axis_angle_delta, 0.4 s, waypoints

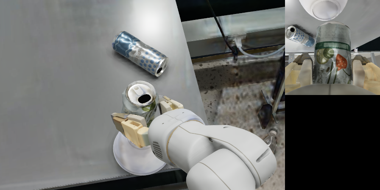R 564 -23 169, 70 40 -59, -42 90 11, 81. Camera 171 22 938, 48 -6 -87, -13 -99 0

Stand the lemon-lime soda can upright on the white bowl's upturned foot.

position: -0.8 -0.5 -1.3; rotation: -0.50 -0.66 0.56 8.7; gripper: 7.4
